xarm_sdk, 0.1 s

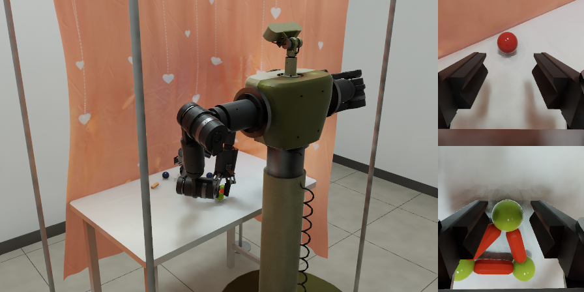R 289 63 34, 0 18 -98, 6 98 18, 42. L 613 8 60, 70 -41 -59, -51 -86 -1, 47. Camera -988 1149 863, 72 -60 -34, -64 -77 0
right.set_servo_cartesian([289.5, 63.1, 34.2, 169.5, -0.5, 176.5])
right.set_gripper_position(456)
left.set_servo_cartesian([613.2, 8.2, 59.7, -179.1, -54.1, -31.2])
left.set_gripper_position(512)

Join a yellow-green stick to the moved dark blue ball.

right.set_servo_cartesian([287.5, 61.5, 32.4, 169.7, -0.9, 176.5])
right.set_gripper_position(477)
left.set_servo_cartesian([627.8, 3.4, 56.4, -180.5, -54.8, -29.8])
left.set_gripper_position(539)
